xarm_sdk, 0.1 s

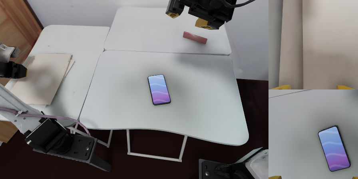R 271 -63 326, 46 29 -84, 0 -95 -33, 52. L 252 599 30, 48 -2 -88, 3 -100 4, 33. Camera -77 -30 554, 51 17 -84, 20 -98 -8
right.set_servo_cartesian([270.7, -63.4, 326.2, -158.7, -25.9, -9.8])
right.set_gripper_position(469)
left.set_servo_cartesian([252.4, 598.6, 30.1, 177.6, -28.6, 2.8])
left.set_gripper_position(297)

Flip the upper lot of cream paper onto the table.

right.set_gripper_position(465)
left.set_servo_cartesian([254.4, 601.0, 27.9, 178.6, -29.1, 2.3])
left.set_gripper_position(287)
